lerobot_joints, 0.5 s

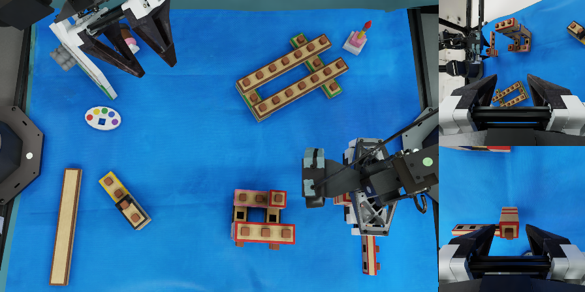R joints 20 -13 40 -1 62 23, -87 -227 97, 0 1 -100, 100 -5 0, 52. L joints 33 -5 1 131 -90 -48, 53 99 324, -60 -46 -65, -1 82 -57, 51. Camera -163 15 770, 23 -1 -97, 0 -100 1
{"right_j1.pos": 19.9, "right_j2.pos": -13.1, "right_j3.pos": 40.3, "right_j4.pos": -0.6, "right_j5.pos": 61.8, "right_j6.pos": 23.0, "right_grip.pos": 82, "left_j1.pos": 32.6, "left_j2.pos": -4.7, "left_j3.pos": 0.5, "left_j4.pos": 130.8, "left_j5.pos": -89.5, "left_j6.pos": -48.2, "left_grip.pos": 81}

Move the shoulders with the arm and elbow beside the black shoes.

{"right_j1.pos": 20.6, "right_j2.pos": -9.4, "right_j3.pos": 43.0, "right_j4.pos": -1.0, "right_j5.pos": 55.9, "right_j6.pos": 23.7, "right_grip.pos": 82, "left_j1.pos": 32.6, "left_j2.pos": -4.7, "left_j3.pos": 0.5, "left_j4.pos": 130.8, "left_j5.pos": -89.5, "left_j6.pos": -48.2, "left_grip.pos": 82}
